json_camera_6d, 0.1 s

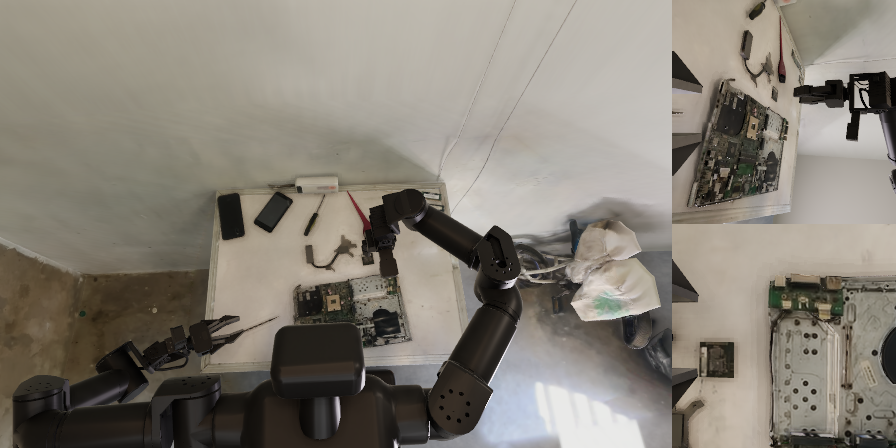R 127 83 1235, 2 39 92, -99 15 -4, 50. L -278 286 1117, 89 -26 37, 40 84 -36, 31. Camera 1247, -1 -38 -92
{"right": {"position": [0.127, 0.083, 1.235], "rotation": [0.153, 0.910, -0.386, -0.988, 0.149, -0.041], "gripper": 0.050}, "left": {"position": [-0.278, 0.286, 1.117], "rotation": [0.217, -0.466, -0.858, 0.400, 0.844, -0.358], "gripper": 0.031}}

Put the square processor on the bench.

{"right": {"position": [0.148, 0.068, 1.211], "rotation": [0.148, 0.915, -0.374, -0.989, 0.144, -0.039], "gripper": 0.050}, "left": {"position": [-0.278, 0.286, 1.117], "rotation": [0.218, -0.466, -0.858, 0.399, 0.845, -0.357], "gripper": 0.032}}
